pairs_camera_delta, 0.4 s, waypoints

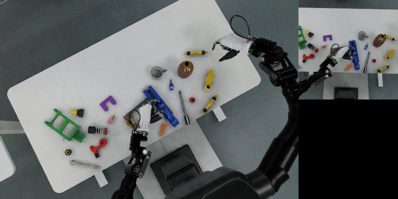R 303 -201 1220, -70 49 52, -47 -86 19, 51, tips -68 123 183, -64 187 195, -65 125 143, -84 131 131, -103 137 120. L 64 31 1338, 87 -44 23, -48 -87 12, 20, tips 38 116 195, 42 170 209, 45 124 155, 66 127 146, 87 134 139. Camera 1395, 0 -11 -99

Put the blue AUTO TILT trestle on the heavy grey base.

R: position x=+0 y=+0 z=+0 rotation rx=+0.0 ry=+0.0 rz=+0.0 grip=-2 thumb thumb_x=+0 thumb_y=+0 thumb_z=+0 | L: position x=-8 y=+2 z=-14 grip=+7 thumb thumb_x=+0 thumb_y=+1 thumb_z=+0
